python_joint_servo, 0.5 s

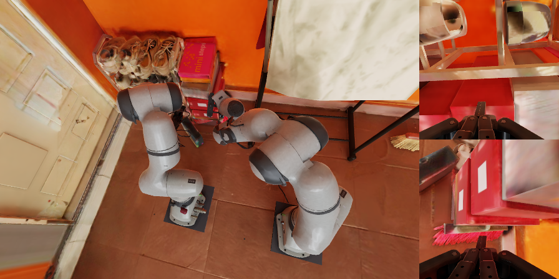R joints 63 27 -17 -124 9 188 -56, 516 208 338, 51 36 -78, 84 0 55, 0. L joints 10 33 28 -151 -134 83 83, 494 442 294, 98 -20 -7, 6 -8 100, 0. Camera -106 -2 1326, 37 20 -91, 24 -96 -12
right.servo_j([1.092, 0.477, -0.297, -2.171, 0.150, 3.282, -0.981])
right.gripper.move(0.000)
left.servo_j([0.173, 0.581, 0.493, -2.633, -2.337, 1.451, 1.447])
left.gripper.move(0.000)

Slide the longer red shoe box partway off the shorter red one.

right.servo_j([1.015, 0.525, -0.236, -2.092, 0.112, 3.259, -1.008])
left.servo_j([0.207, 0.630, 0.448, -2.623, -2.391, 1.383, 1.431])
